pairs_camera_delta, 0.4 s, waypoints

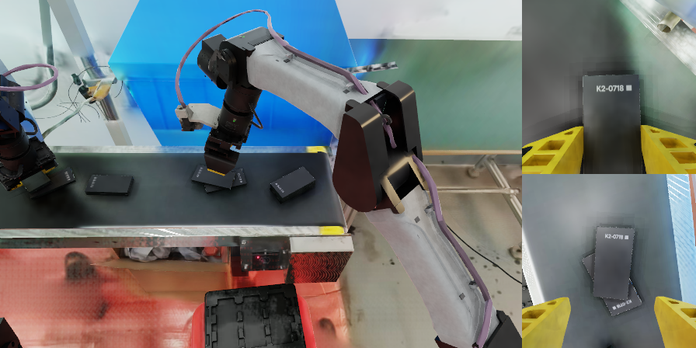R -79 -37 663, -31 62 72, 16 -71 69, 68. L -492 2 695, -35 39 85, 67 -53 52, 43. Camera 577, 3 -62 -78

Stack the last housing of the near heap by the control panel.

R: position x=-12 y=+8 z=+13 rotation rx=+0.4 ry=-2.0 rz=+0.2 grip=+1 | L: position x=+0 y=+0 z=+0 rotation rx=+0.1 ry=+0.0 rz=+0.0 grip=-9
